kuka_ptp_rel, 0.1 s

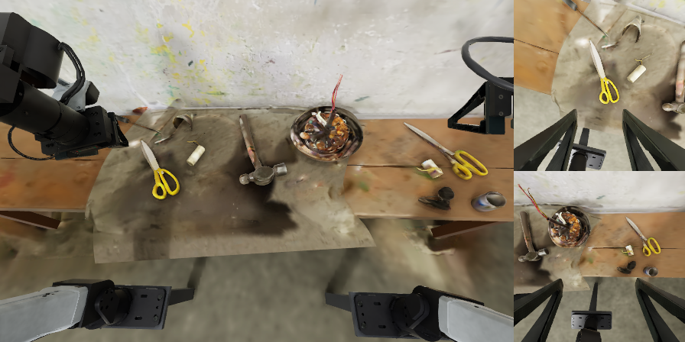R joints -12 78 97 -83 -7 -11, 281 -348 304, 46 3 -89, 2 -100 -3, 98. L joints 0 81 78 -69 -4 -17, 297 322 200, 30 7 -95, 30 -95 3, 61. Camera 55 0 546, 48 2 -88, 3 -100 -1

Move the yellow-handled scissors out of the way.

L: PTP_REL {A1 -1.09, A2 1.64, A3 -1.23, A4 1.63, A5 -0.82, A6 -3.51}
L: GRIP(59.8)
